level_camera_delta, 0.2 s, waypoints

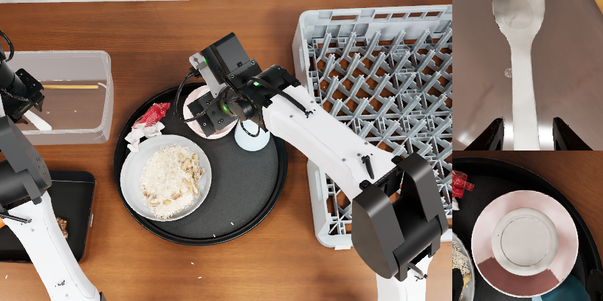R -13 768 396, -28 88 39, 81 0 59, 89. L -419 859 419, 0 100 -1, 65 1 76, 35. Camera 888, 0 93 36, 100 0 0

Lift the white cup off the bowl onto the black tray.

R490522514500500500499 L500500501500500500501
